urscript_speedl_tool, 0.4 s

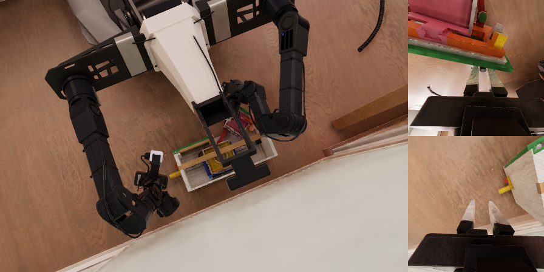R -185 1306 49, -15 95 29, 97 20 -14, 27. L 118 1350 358, 4 99 15, -93 -1 36, 13. Camera 1494, 0 99 15, 100 0 0

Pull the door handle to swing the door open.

speedl(in_tool([0.000, 0.000, 0.000, 0.00, 0.00, 0.00]), a=5) # right
rq_move(188) # right
speedl(in_tool([-0.072, -0.064, 0.010, 0.11, 0.00, 0.70]), a=5) # left
rq_move(255) # left
